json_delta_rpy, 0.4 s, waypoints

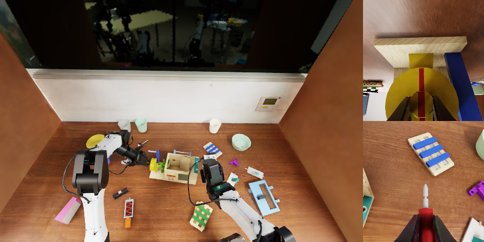R 339 -212 134, 77 -18 -61, 0 -96 27, 11. L 392 125 76, -10 -72 -69, 99 -15 1, 18. Camera -57 -32 886, 69 -3 -73, -1 -100 3

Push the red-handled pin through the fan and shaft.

{"right": {"position": {"x": 8.3, "y": 38.7, "z": 32.9}, "rotation": {"roll": -13.6, "pitch": 5.4, "yaw": 16.3}, "grip": 0.00}, "left": {"position": {"x": -0.1, "y": 0.0, "z": -0.1}, "grip": 0.04}}
